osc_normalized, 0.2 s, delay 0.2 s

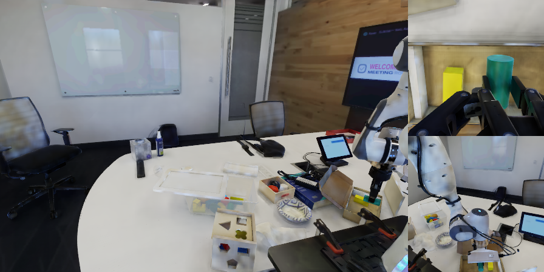R 346 -388 84, -3 -3 -100, -49 87 -1, 30. Camera -164 604 670, 90 -28 -35, -29 -96 2

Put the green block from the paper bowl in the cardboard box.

[0.003, 0.006, 0.000, 0.000, 0.000, 0.000, 1.00]
